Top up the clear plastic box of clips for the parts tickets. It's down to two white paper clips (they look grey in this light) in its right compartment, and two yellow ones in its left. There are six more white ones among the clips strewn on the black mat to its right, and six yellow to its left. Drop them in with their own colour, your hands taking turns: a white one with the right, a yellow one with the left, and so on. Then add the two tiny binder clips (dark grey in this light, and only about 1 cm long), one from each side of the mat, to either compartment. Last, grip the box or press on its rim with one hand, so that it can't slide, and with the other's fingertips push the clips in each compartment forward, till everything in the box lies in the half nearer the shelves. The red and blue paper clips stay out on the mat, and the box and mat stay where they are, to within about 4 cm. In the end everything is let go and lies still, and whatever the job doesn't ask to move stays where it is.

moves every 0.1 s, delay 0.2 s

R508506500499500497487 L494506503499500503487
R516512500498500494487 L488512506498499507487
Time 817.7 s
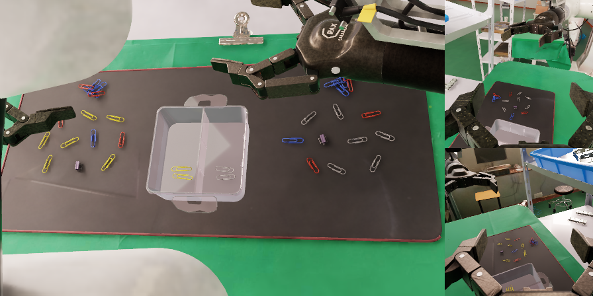C563 R473639354409514539540510591100e568619263 L438637342599509513514489402100e335627275

R525518501496500490477 L481518510497498511477
R528522501495500488484 L477522511497498513484
R520514502498500491490 L483514509499499509489e491479505
R520516501497500491484 L483514509499499509484e491478505
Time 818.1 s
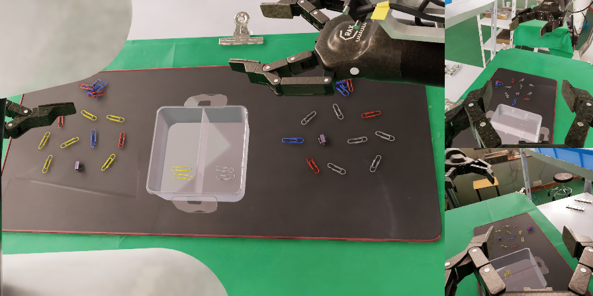C563 R480644353411525538541510591080e570615265 L433643344597520514517487402081e333623276

R525521500496500489486 L478519511497498512486
R529523501496500487490 L476521513497497513490
R528524501495500487484 L478522512497498514484
R528525501495500486486 L477525511496498515486
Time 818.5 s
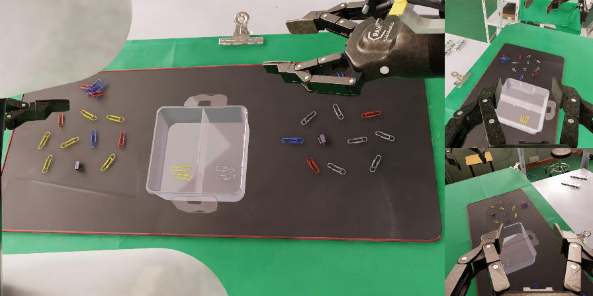C563 R489652354415539536542509590061e571610267 L426651348593535514520486403062e331616280

R524522501496500487490e503481508 L480520511498499513490e497480510
R523522501496500487484e502481508 L483521510498499513484e498480511
R526525502495501486486 L480522513497497515486
R521521502496500488491 L483518511498498512490
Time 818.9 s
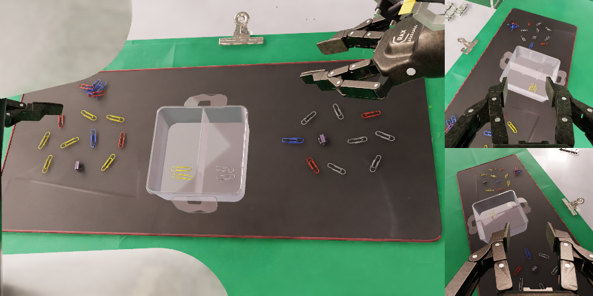C563 R499662353424557532544508590045e572604271 L418662351584553513525485404046e331610284

R518523500496499487485 L486521509498499513484
R520527500495499485486 L484527508496499516486
R516520500496499488490 L489519507498500512490e505484515
R514521500496499488500e496487513 L491520508497500512500e506483516
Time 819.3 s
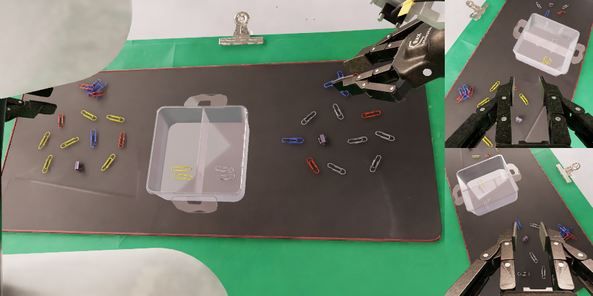C563 R509673353436572528546506589026e571599276 L410671354571569513532486406027e332605289

R517528500494499484500e494486516 L487525510496498516500
R513520501496500488500 L492516509498499512500
R510520503497499488500 L495518507498501512500
R515529501495500484500 L489529506496499517500
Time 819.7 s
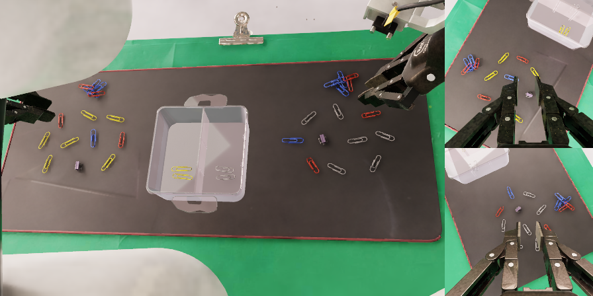C563 R516683353451585521546505589020e569595282 L405681357556582511536487408021e335600296

R507519501497498489500 L496520504497501512500e513488519
R505519502497498489500 L499519504497501511500e517487521
R511527501495500485500e482492526 L493524507497498515500
R504520500496498489500e485491521 L499517505498500511500
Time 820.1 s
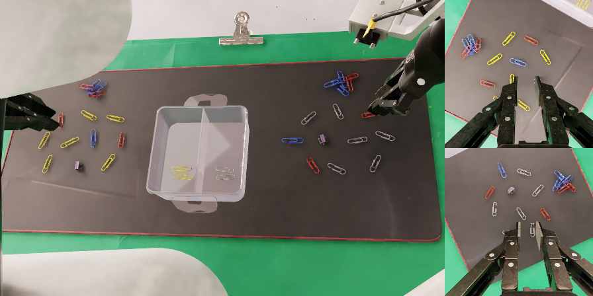C563 R520692353466593516547502588020e565594288 L401691358540592507540489409021e341597304

R503515502497498490500 L502515503498501510500
R505518502496500489500 L497518503497499511500
R502519500496499490500 L500519501497501511500e528491522
R501510500498499494500 L502510502498501506500e517489514
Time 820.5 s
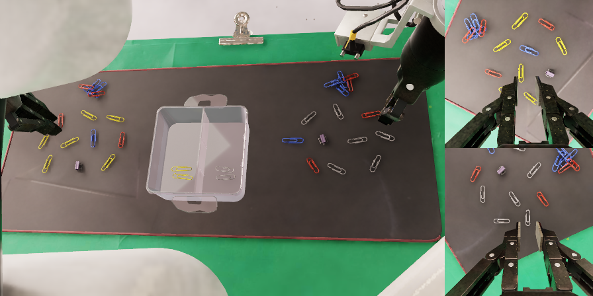C563 R524700353482598509547501588020e560592296 L398698360523597504544493410021e349595312

R501508500498499495500 L504506504499501505500
R502509500498500494500e488494511 L501507504499499505500
R500510500498500495500e488493511 L502509500499500505500
R500507502499499496500 L500509500499500505500
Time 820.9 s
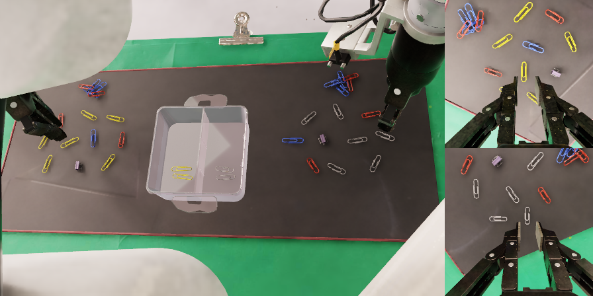C563 R525706352492600505546500589020e554593302 L398703360513599501545495411021e357592317

R500505502499500497500 L500507499499501504500e513493508
R500505501499500496500 L501507500499500504500e514492508
R501506501499500496500 L502504503499499504500
R500507500499499496500 L503505502499500503500
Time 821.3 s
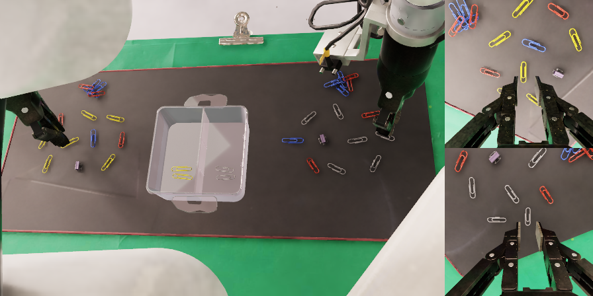C563 R525709352497600502546499589020e550592306 L397707359507600499545496411021e363592320

R501505500 L502504500
R500502499e498496502 L500502499
Re500495501
hold
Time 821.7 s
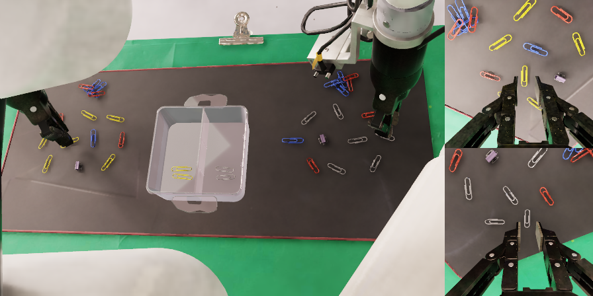C563 R525711352501600501545498589020e547592309 L398708360504600499546497411021e367591322

hold
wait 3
R499503501 L499502501
R498506501 L499504501
R498507500 L500505501
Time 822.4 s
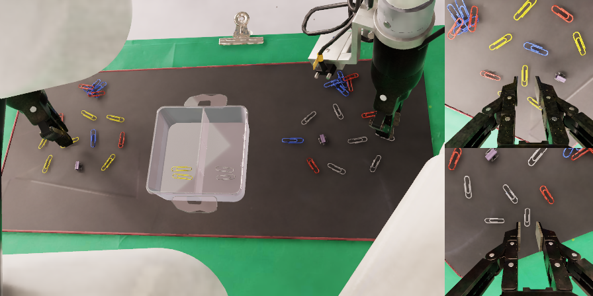C563 R525711352501600501546498589020e547591309 L398708360504600499546497411021e367592322

R499507500 L501505501
R500507500 L500505501
R500506500 L500505500
R500507500 L500505500e502496501
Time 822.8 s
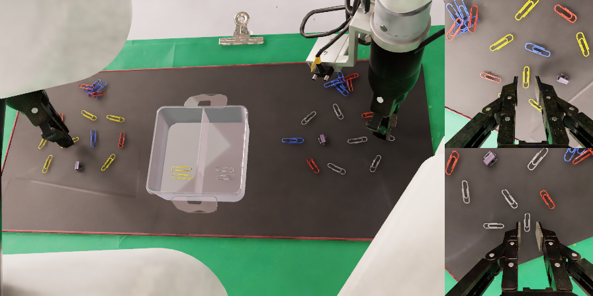C563 R524713353501600501546498589020e546592309 L398710360503600499546497411021e367592322

R500508500 L500505500e502496501
R500507499 L502503502
R501505499 L502503502
R500505500 L501504501
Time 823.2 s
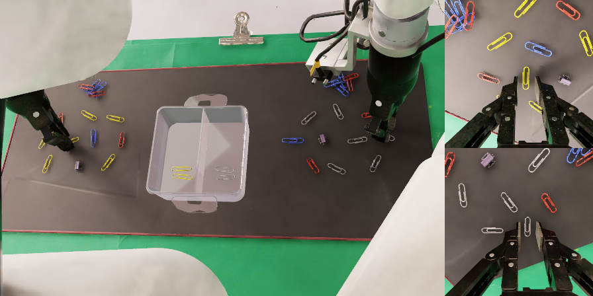C563 R524715353501600501546498589020e545594309 L397712360503600498546497411021e368592322

R501505500 L501505500
R501505499e499498501 L501505500
R500500500 L500500500
hold
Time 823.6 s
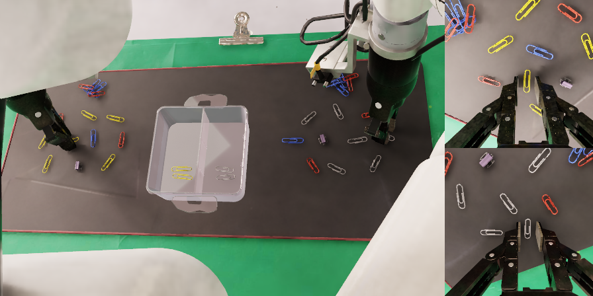C563 R524717353501600501546498589020e545595309 L398713360503600499546497411021e368592323

R500499500 L500499500
hold
R500501500 L500501500
R500502499 L500502500
R500502499
hold
R501502499500500500480
R501502499500500500480
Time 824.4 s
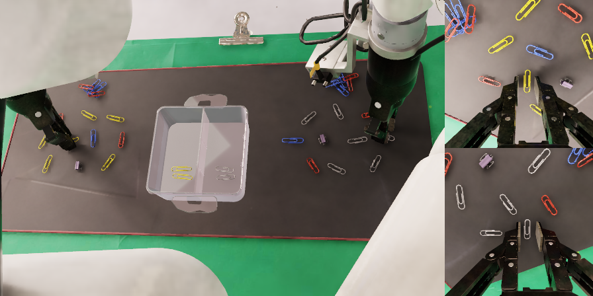C563 R524717353501600501546498589020e545593310 L398713360503600499546497411020e368592323

R502501502500500500488
R502501503501500500494
R502501502501500499494
R502501502501500499494
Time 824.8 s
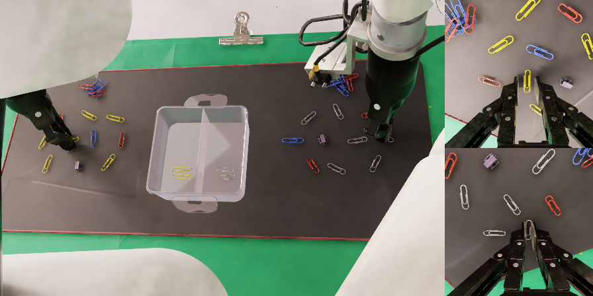C563 R523717352501600501546499589007e545594310 L398713360503600499546497411020e368592323

R502501502 L500501500500500500480
R502501502 L500501500500500500480
R502501502 L501501498500500500489
R502501502 L500501499500500500494
